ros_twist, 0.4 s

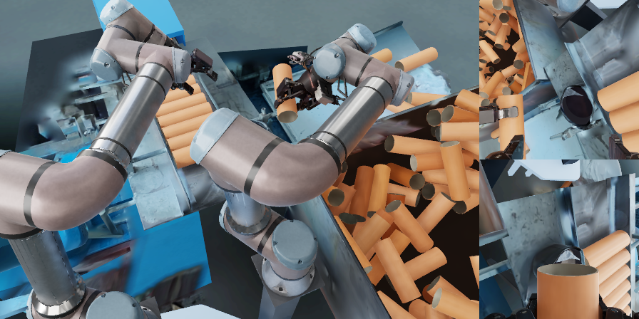R 376 -383 427, 20 51 -84, 29 78 55, 57. L 473 -173 513, -31 -57 -76, 35 67 -65, 87. Camera -317 56 1390, 50 -21 -84, -39 -92 0

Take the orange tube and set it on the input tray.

right_twist: {linear: {x: 0.015, y: 0.244, z: 0.000}, angular: {x: 0.25, y: -0.11, z: -0.17}}
right_gripper: {position: 0.018}
left_twist: {linear: {x: -0.014, y: -0.040, z: -0.050}, angular: {x: 0.00, y: 0.00, z: 0.00}}
left_gripper: {position: 0.087}
